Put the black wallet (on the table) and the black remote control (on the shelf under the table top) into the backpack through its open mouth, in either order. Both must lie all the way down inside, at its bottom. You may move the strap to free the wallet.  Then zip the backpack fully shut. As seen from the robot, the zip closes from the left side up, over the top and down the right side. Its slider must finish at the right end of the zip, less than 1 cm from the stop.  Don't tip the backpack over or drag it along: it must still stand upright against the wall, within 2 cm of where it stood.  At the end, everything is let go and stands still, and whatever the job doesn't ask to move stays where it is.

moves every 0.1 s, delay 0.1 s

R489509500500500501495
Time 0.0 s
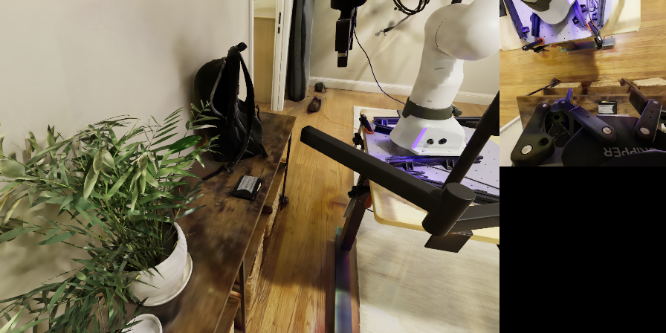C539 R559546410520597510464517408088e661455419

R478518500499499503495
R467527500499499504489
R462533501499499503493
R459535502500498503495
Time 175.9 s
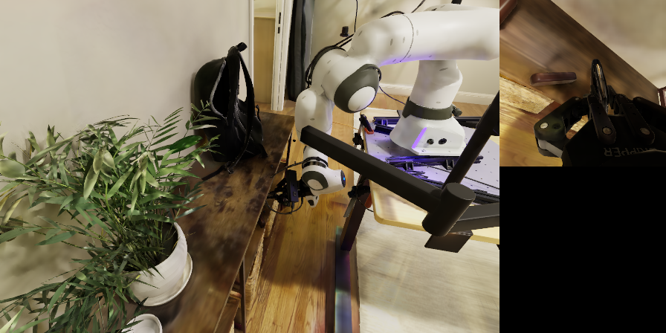C539 R524711460427559534499449586022e561557415

R493514495497499502490
R495512496497499501490
R495510498497499501490
R495509499
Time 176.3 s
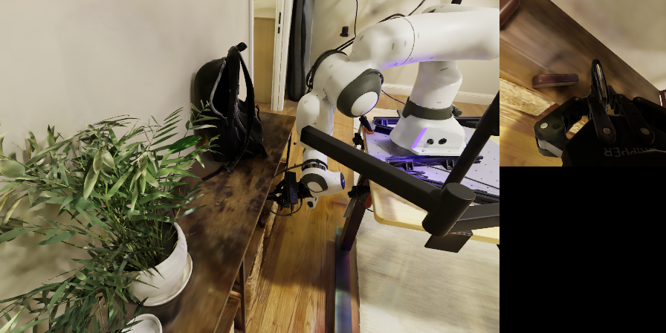C539 R524713459426558533498449586022e562559414

R495509499
R496509498
R498508497
R499506497
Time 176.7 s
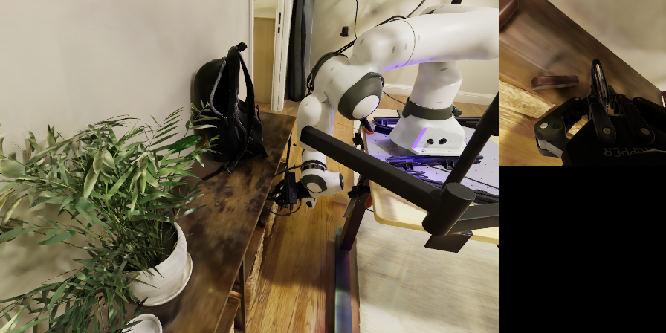C539 R522714459425558532499450587022e563561413

R500503499
hold
hold
R500498501
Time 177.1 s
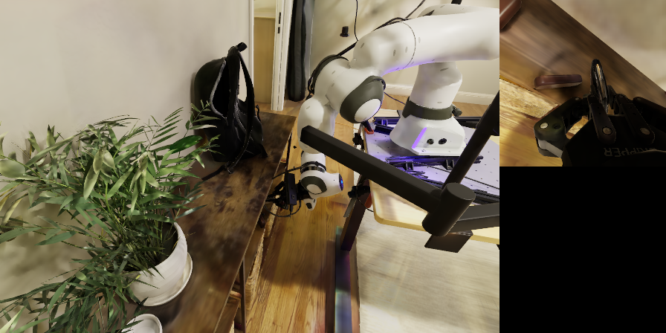C539 R522715459425558531498451587022e564563412

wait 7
R499498496
R498498492
R497498489
R497499486
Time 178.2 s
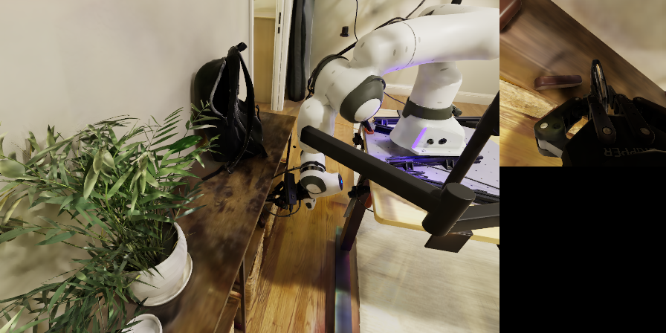C539 R522715458425558531498451587022e564562412

R497499485
R498499486
R498499489
R498499491
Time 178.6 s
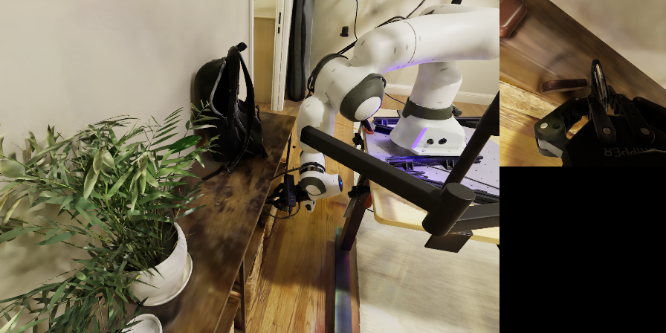C539 R521715455425559530498453588022e563561412

R499500492
R499500492503501500490
R499500492503501500490
R499500492503501500490
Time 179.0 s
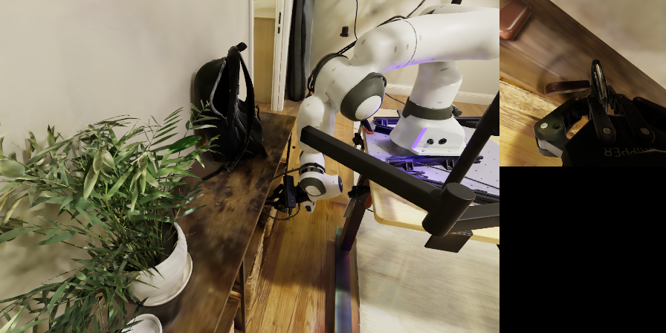C539 R520715453425559529498453588022e563561411

R498500492503501500490
R499500492503501500490
R499501492503501500490
R499501492503501499490
